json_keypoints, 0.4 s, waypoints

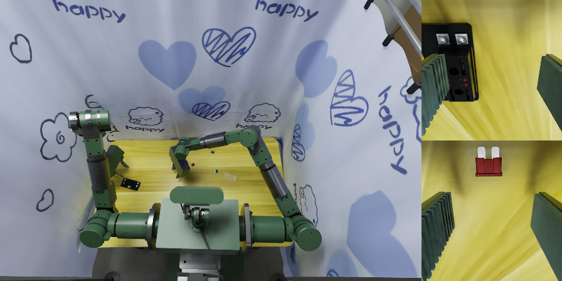R 340 165 43, -15 25 -96, -87 -50 1, 51. L 328 450 64, -7 -27 -96, 97 -25 0, 58. Camera -158 -47 1252, 50 2 -86, 3 -100 -1
{"right": {"points": [357.8, 135.3, 157.6, 370.8, 182.2, 42.4, 309.5, 147.3, 42.8]}, "left": {"points": [336.3, 482.5, 179.5, 365.9, 440.0, 64.5, 290.8, 459.0, 64.3]}}

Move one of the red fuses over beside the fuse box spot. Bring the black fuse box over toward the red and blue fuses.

{"right": {"points": [357.8, 135.5, 157.9, 370.9, 182.1, 42.7, 310.0, 147.4, 43.0]}, "left": {"points": [308.1, 469.5, 170.3, 334.5, 414.6, 60.1, 260.6, 432.7, 59.7]}}
